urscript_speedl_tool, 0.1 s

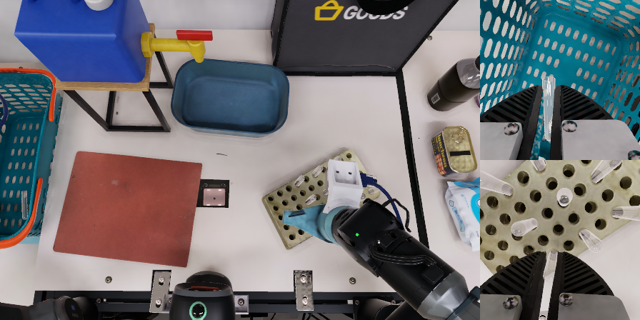R 159 639 68, 1 98 19, 99 1 -11, 9. L -532 655 245, -12 97 22, 94 4 35, 9. Camera 849, 0 96 28, 100 0 0

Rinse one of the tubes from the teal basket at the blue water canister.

speedl(in_tool([0.000, 0.000, 0.000, 0.00, 0.00, 0.00]), a=5) # right
rq_move(255) # right
speedl(in_tool([-0.020, 0.112, -0.204, -0.12, 0.52, 0.15]), a=5) # left
rq_move(255) # left
